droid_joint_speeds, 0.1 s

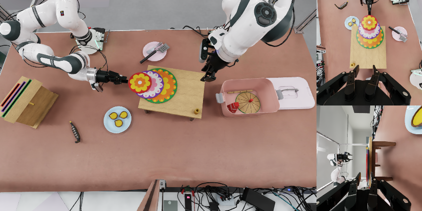R joints 102 -97 -110 -156 32 178 -53, 384 -188 181, 17 98 0, 0 0 -100, 36. L joints -18 -5 -8 -112 -14 110 79, 475 236 382, -5 -24 -97, -98 18 0, 51. Camera 869 35 1046, -34 -2 -94, 0 100 -2

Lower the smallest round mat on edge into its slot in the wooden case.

[0.08, -0.05, 0.02, 0.04, 0.01, 0.06, -0.01, 0.59, 0.00, 0.00, 0.00, 0.00, 0.00, 0.00, 0.00, 0.44]
